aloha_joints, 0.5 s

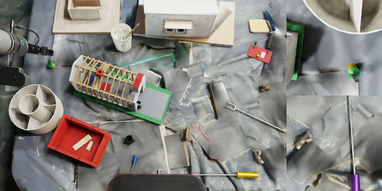R joints 6 50 -97 -53 -78 -86 83, 230 -531 82, 12 20 -97, 88 -47 1, 51. L joints 113 55 -20 59 68 49 -7, 509 332 113, 38 -5 -92, 13 99 0, 51. Camera 108 2 853, 32 1 -95, 0 -100 -1
[1.975, 0.964, -0.346, 1.025, 1.181, 0.854, -0.121, 0.80, 0.103, 0.869, -1.691, -0.922, -1.368, -1.501, 1.446, 0.80]

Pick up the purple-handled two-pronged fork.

[1.975, 0.964, -0.346, 1.025, 1.181, 0.854, -0.121, 0.81, 0.147, 0.962, -1.681, -0.715, -1.327, -1.532, 1.277, 0.46]
